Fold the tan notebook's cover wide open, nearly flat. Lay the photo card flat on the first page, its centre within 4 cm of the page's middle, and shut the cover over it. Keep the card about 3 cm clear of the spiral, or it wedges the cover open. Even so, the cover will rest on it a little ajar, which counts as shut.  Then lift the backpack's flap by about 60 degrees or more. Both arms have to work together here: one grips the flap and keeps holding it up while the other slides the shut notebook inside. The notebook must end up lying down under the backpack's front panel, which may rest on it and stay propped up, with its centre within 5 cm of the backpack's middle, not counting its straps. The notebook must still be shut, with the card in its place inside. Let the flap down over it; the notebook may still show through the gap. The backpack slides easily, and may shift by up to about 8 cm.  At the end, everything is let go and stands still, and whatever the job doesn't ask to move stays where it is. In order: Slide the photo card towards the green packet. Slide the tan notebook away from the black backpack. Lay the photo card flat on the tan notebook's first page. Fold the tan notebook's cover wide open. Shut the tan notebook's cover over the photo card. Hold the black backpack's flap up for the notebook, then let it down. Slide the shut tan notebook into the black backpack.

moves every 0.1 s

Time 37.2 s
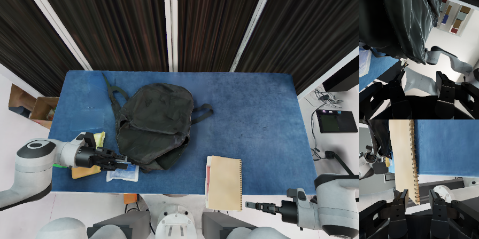C568 R570709243409538516537592493035e608567235 L454683281598513486517407533051e375576222

R498501500
hold
R498498501
R499498500
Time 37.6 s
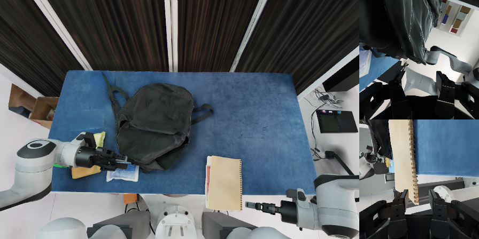C568 R570710243409538516537593494035e609567235 L454683281598513486516407533051e375577222

R499498500
hold
hold
hold
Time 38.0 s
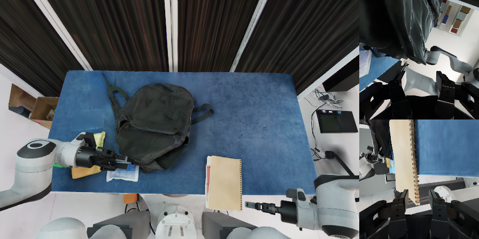C568 R570709243409537516537593494035e609567235 L454683281598513486517407533051e375577223

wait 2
R491502501500500500505 L505501505499498499500
R485504502500500500505 L508502509499497499500
R486505502 L508502509500497500500
R490504502 L507501508500497500500
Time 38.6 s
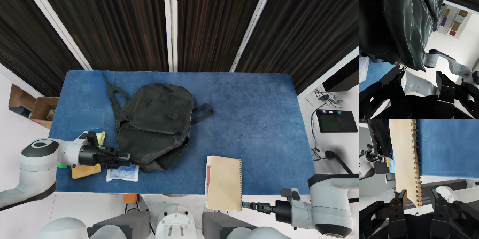C568 R565710244409537516537593493040e609567236 L456684283599512489515407534051e374579224

R493502503 L506499508500496500500
R491502502 L507500507500496500500
R494502501 L505500504
R496502501 L504500504
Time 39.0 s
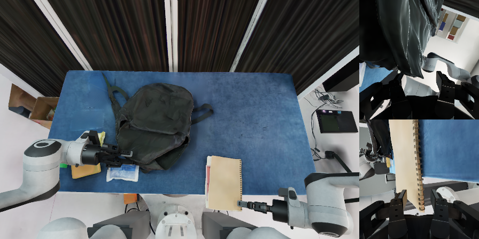C568 R563710244409537516537593493040e608567237 L458685285599512493514407535051e374579224

R495502502 L504500506500498500500
R493502502 L506501508
R492502502 L506500507500497500500
R495502501 L505500505
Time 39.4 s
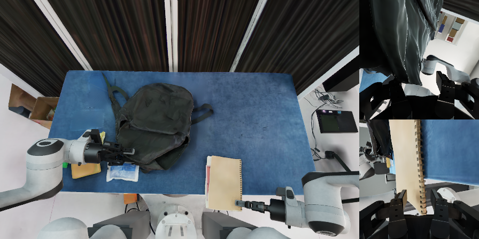C568 R560710245409537516537593493040e608567237 L460685288599512495513407536051e373580225

R497502501 L502499502
R499502500
hold
hold
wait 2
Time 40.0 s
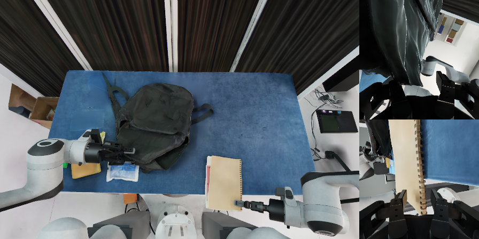C568 R560711245409537516537593493040e608568237 L460685288599512496513407536051e373580225

hold
hold
hold
hold
R501500500500500500460 L500500500500500500460
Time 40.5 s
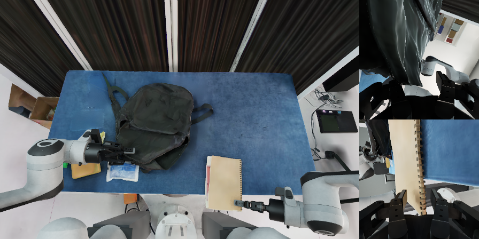C568 R560711245409537516537593494039e608568237 L460685288599512496513407536049e373580224

R501499500500500500460 L500499500500500500460
R500497500500500500463 L500497501499500500460
R500495500500500500472 L499495501498501501462
R501492500499500499479 L498489503494502502471
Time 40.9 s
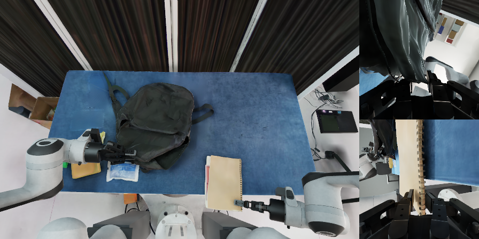C568 R559709245408536517535593495017e607566236 L460684288599513496514408538018e374578224

R502494499498500498483 L497484505492503503480
R501482500499500502483 L496475508489504504485
R501472500500500507483 L496471510486504505486
R501466502501500509484 L496466514484505506486
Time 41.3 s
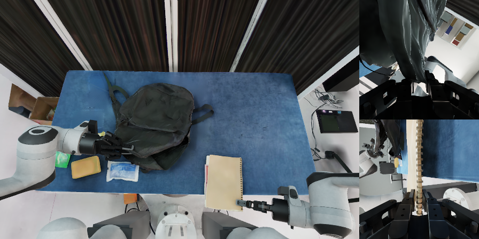C568 R559701246406531517531595494012e602562233 L459674292598518488522418552014e383569226

R501469503501500508487 L497465516483505506487
R495469507501500506490 L498465519483505506490e532479512
R490466510501500505490 L499466521483505506490e529484514
R484465515500500502490 L501468524482505507490
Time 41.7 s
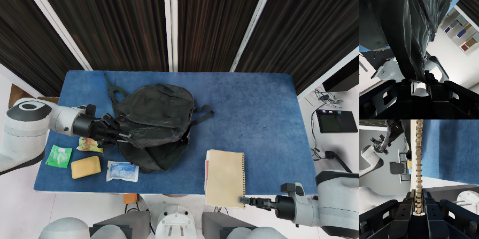C568 R557688249404523517523597496011e595556227 L459660300594524476534436569014e395561230

R480465518 L501469525482505506490
R476466520 L501473526482505506490
R476468521 L501475526482505506490
R475473518 L503479527482506505490
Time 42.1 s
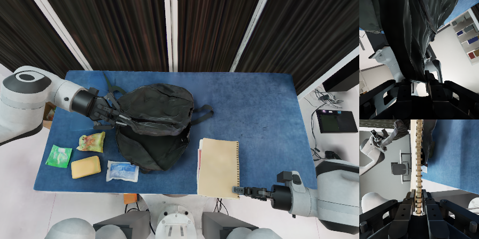C568 R549676257404523517523597496011e578549219 L460649311590526464544459580014e397563237

R474477515500499501490 L503483527482505505490
R474483510498496501490 L504487527482505505490
R475487507497494500490 L504488527482505505490
R476490505497493499490 L504491526481506506490
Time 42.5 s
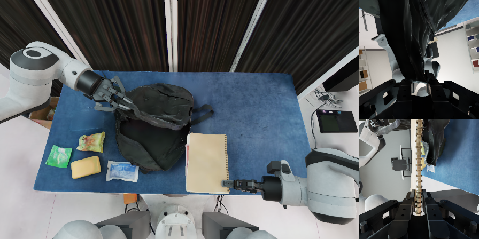C568 R538669261403523510523597495011e568547214 L463644321585522453551484585014e394571249

R474490504497493499490 L505493526481505505490e503527537
R473492502496493500490 L505496526482505505490e506528538
R472493502496493500490 L506497526482505505490
R473493501496493499490 L506499527481505506490
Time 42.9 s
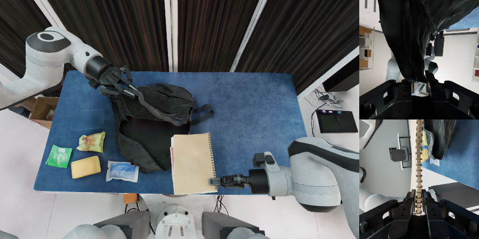C568 R527667262403524499524597492011e562546212 L466642332581515443556511582014e396582262

R473493502496493499490 L505502526481505505490
R483494502498496499490 L502502515489503503490
R486496502498496500490 L501502513491503503490
R487496501498496500490 L501503511489503504490
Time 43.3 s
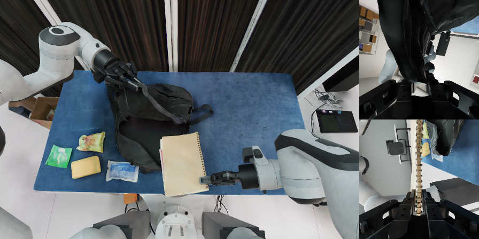C568 R520665263404525491526596491011e559546211 L468643338578509438558529576013e399593272

R482495500498495500490 L503505515488504503490
R489497501 L504505510493503501490
R494498501499499500490 L500499503
R494498501498498500490 L497497499
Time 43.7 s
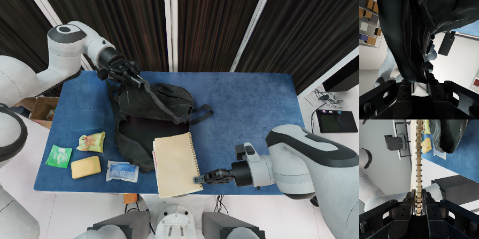C568 R516664263404525487527596490011e558546211 L469644342576505435559535572013e402600277

R490497500498497500490 L498499499
R491497501
R493498501499499500490
R494498500499498499490
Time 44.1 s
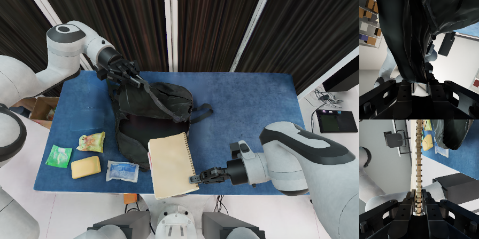C568 R512663263405525483527596489011e557546211 L469644342576505435559536572013e402600277

R493498500
R495498501
hold
hold
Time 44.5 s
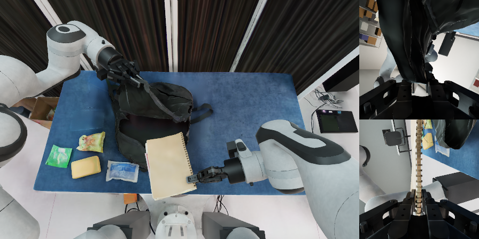C568 R511663263405526482528596490011e557546211 L469644342576505435560536572013e402600277

hold
R494502502499502499490
R488505505498504498490
R476510508498507497490
R469513510498509496490
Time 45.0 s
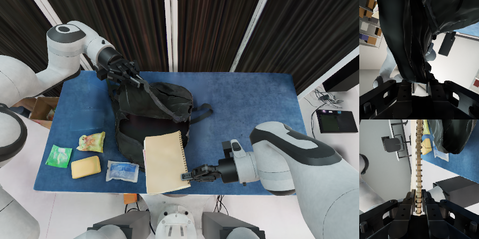C568 R505666266405528489529594485011e555546210 L469644342576505435560536572013e402600277

R466515511498510495490
R467514511498510494490
R471512516498510495490
R473512518498508496490
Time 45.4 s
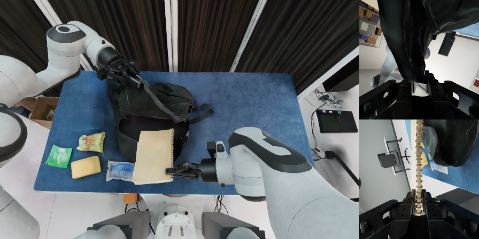C568 R492671271406535501533591477011e552547210 L469644342576505435560536572013e402600277

R479511526499506498490
R483510532500504500490
R487509536501506501490
R487509534500508500490
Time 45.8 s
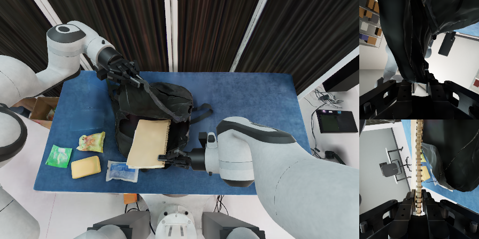C568 R486675284407535509531591474011e555548223 L469644342576505435560536572013e402600277

R488509533500511500490
R488508532500511500490
R491511532501513501490
R493513530501514501490
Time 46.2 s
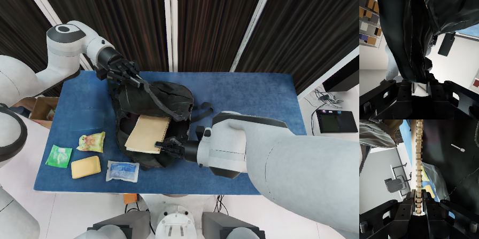C568 R482679297409534525526591468011e557551233 L469644342576505435559536572013e402600277

R495508520501509501490
R496507514502508501490
R498507514503509501490
R498510515503510502490
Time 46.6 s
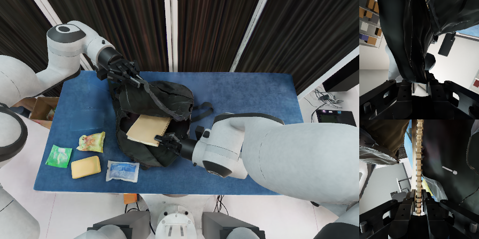C568 R481682304413532538520593468011e558554240 L469644342576505435559536572013e402600277

R497508511502506502490
R499505510502504501490
R500504508502504500490
R500504507502504500490
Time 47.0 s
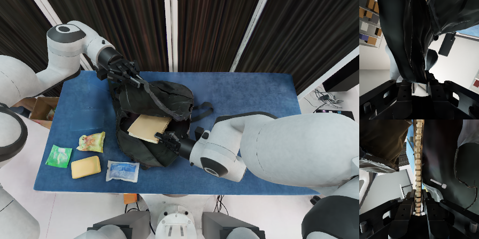C568 R481685307416530545517593468011e560556246 L469644342576505435560536572013e402600277

R500505507503503500490
R500505507502503500490
R500505508502503500490
R499503505
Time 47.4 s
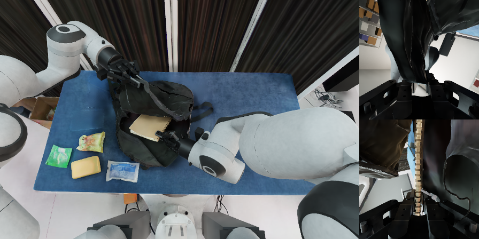C568 R482687309418529549516594470011e560558249 L469644342576505435560536572013e402600277

R498501502
hold
hold
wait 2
R499501501499501497526
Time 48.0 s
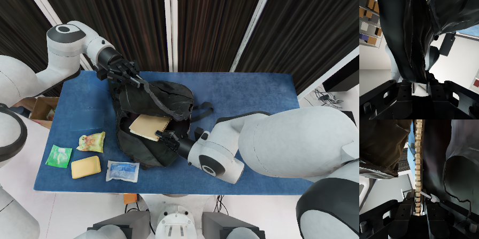C568 R481687310418530549516594470011e560558249 L469644342576505435560536572013e402600277

R499504501498502493526
R498507500495503486525
R498509499492504482517
R499511499491504481508
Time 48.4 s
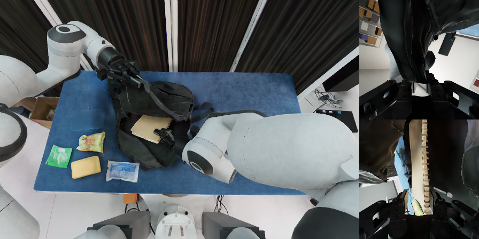C568 R481690310428548550532587462036e555556245 L469644342576505435560536572014e402600277

R499512500491504482500
R500514501491504482500
R500514501491504482500
R500513502491504483500
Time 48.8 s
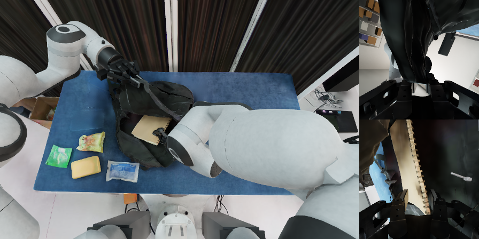C568 R481695310445570545550571450036e549557245 L469644342576505435559536572014e402600277

R501514501490505483500e461508499
R505512499489506483500e457508493
R507508495488506483500e461509493
R511490493492504489500 L498500497503499499490
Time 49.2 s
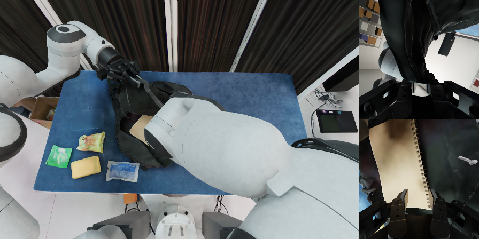C568 R482698308464586537559551437036e538559243 L469644342576505435560535572014e401599276

R514475495498502496500 L497499494507498498490
R516475494 L497499493506498499490
R513474489 L496498490509498498490
R506474487 L495498489513497496490
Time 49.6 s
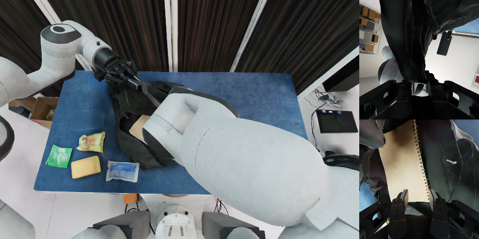C568 R485688305466586537559550437036e543555237 L467643339578510438559524577014e399594272

R511473490 L495498487512497497490
R518472494 L494497485513496497490
R518474492 L495499484515497495490
R516479494e528494493 L496500487511497497490
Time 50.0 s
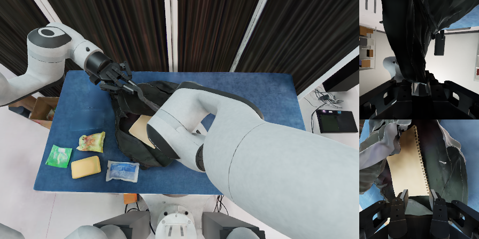C568 R490678303466586537558550436036e551551232 L465642333581516443557505582013e396583263

R524477500e533494493 L496501483512496497490
R530476501e538495493 L496502479516496495490
R538476505e545496495 L494504472519495495490
R545474510e554499497 L494504472519494495490e510463463
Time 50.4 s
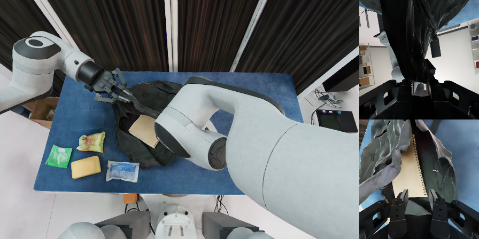C568 R496673303466587536559549436036e560550231 L462643325585523452552482583013e396573252

R546472513e557501497 L496505476517495495490e514469469
R543473513e554502496 L498507480514496496490
R534479510e543504496 L499507484511497496490
R516491504 L500505491506498498490
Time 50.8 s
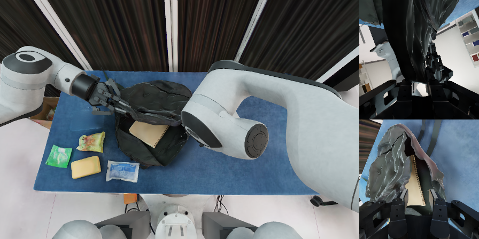C568 R511665308466586537558551436036e577551230 L460645318588526461547463580013e400564243

R505499497 L501503492505498498490
R506498499 L501501493506498498490
R513495504 L500503491506498498490
R512495503 L500503492504498498490
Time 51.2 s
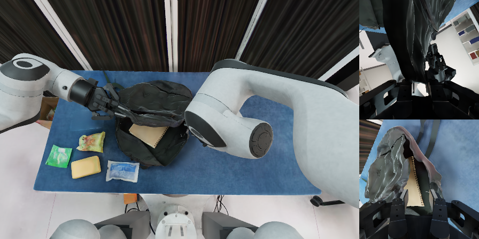C568 R513664308466586537558550436036e579551230 L460646315590527464544456578013e401561239

R509496501 L500502494504499498490
R507496501 L500502494504499499490
R508496501 L500502493504499499490
R509496501 L501502494503499499490
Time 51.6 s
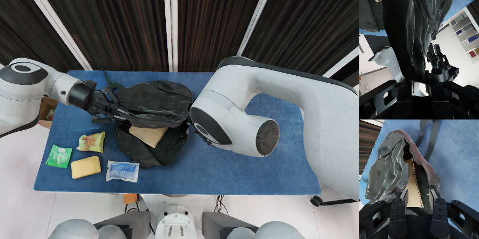C568 R516663309466586537559550436036e582552230 L459647313590527467543451576013e403560238

R506498501 L501502496
R503499500 L501501498
hold
hold
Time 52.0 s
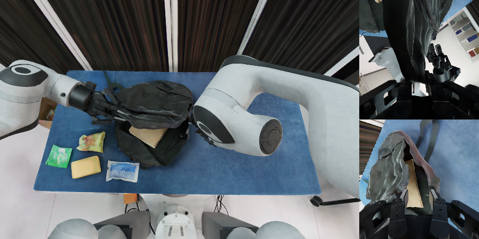C568 R516662309466586537559550437036e584552229 L459647312591527467542450576013e403559237

R502500500
R502500500
hold
hold
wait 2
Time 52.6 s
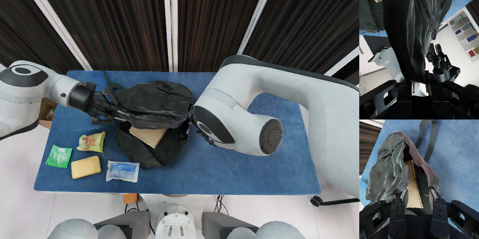C568 R517662309466587537559550436036e584552229 L459647312591527467542450576013e403559236

R500500500500500500540 L499505493506498498540
R500500500500500500540 L497511487512497496540
R500500500500500500540 L496516482514496496540
R500500500500500500537 L496515484514497496540
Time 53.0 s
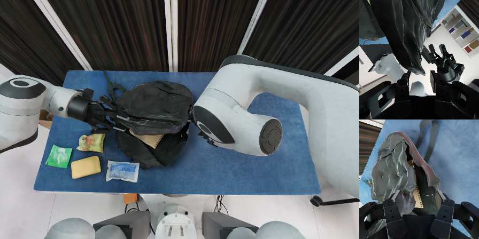C568 R517662309466587537559550436061e584552229 L458651307593526475536436568036e406556233

R500500500500500500529 L494506487511499497540
R500500500500500500520 L492499485507500498540
R500500500500500500511 L487488485503503500536
L485483485501505501528
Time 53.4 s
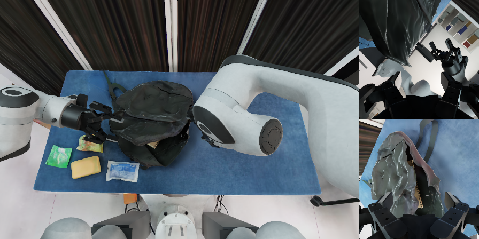C568 R517662309466587537559550436085e584552229 L455650300593525475535430562070e409554229

L480484488500508501519
L479489492500508500511
L480493495500506499500
L488497498e495502502
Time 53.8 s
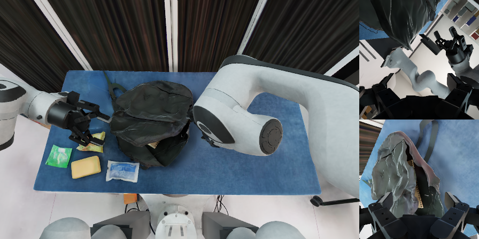C568 R517662309466587537559550436085e584552229 L448645297591525467540429558085e409554229

L491498498500503501500e500501503
L492498498500504501500
L490496498500504501500
L489497498
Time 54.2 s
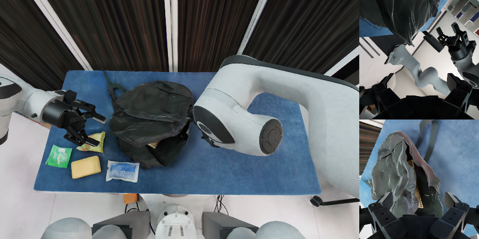C568 R517662309466587537559550436085e584552229 L445644296589526463543430556085e408554229

L491499498500502500500
L492499498500503500500
L491498498500503500500
L493499500
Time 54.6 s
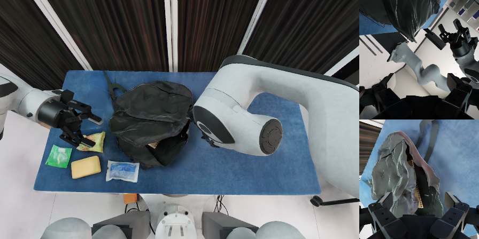C568 R517662309466587537559550436085e584552229 L442643295588525461545429555085e407555229

L496500500
L498501500
hold
L498501501
L498501501
hold
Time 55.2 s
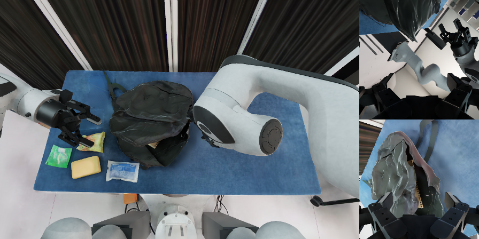C568 R517662309466587537559550436085e584552229 L441643295588526461545429555085e406555229

hold
hold
hold
hold
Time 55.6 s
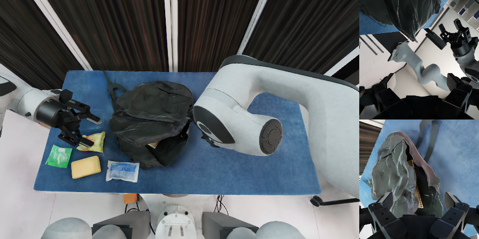C568 R517662309466587537559550436085e584552229 L441643295588526461545430555085e406555229

hold
hold
hold
hold
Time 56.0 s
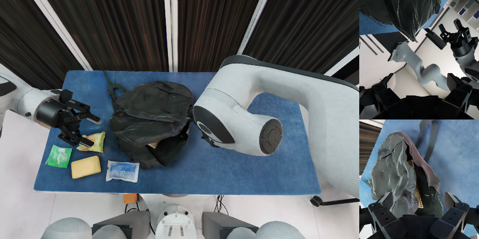C568 R517662309466587537559550436085e584552229 L441643295588526461545430555085e406555229

hold
hold
hold
hold
